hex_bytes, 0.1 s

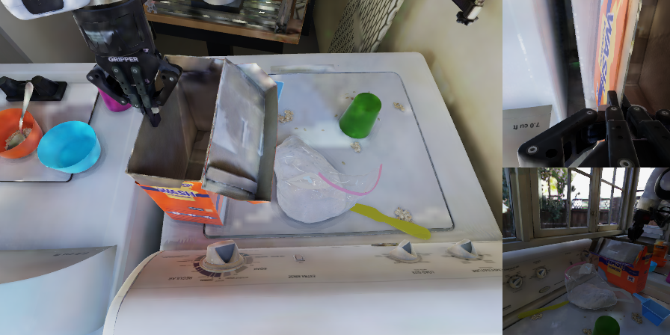R -154 342 260, 4 97 -24, 99 -6 -9, 4. Camera 547, 0 89 45, 100 0 0

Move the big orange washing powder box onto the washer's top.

8047FD7FE80F80D809FFF
